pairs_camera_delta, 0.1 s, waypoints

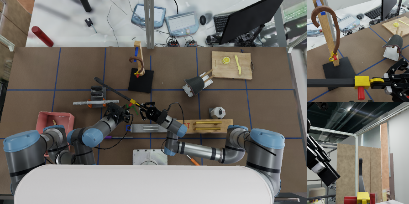R -91 17 1083, -86 -52 -2, 50 -84 20, 7. L -156 36 1030, 35 -39 86, 86 50 -12, 25. Camera 1460, 0 -23 -97

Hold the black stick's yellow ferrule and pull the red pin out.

R: position x=-1 y=+0 z=+0 rotation rx=+0.0 ry=-0.1 rz=-0.1 grip=-7 | L: position x=+0 y=+0 z=+0 rotation rx=+0.0 ry=-0.4 rz=+0.1 grip=-1
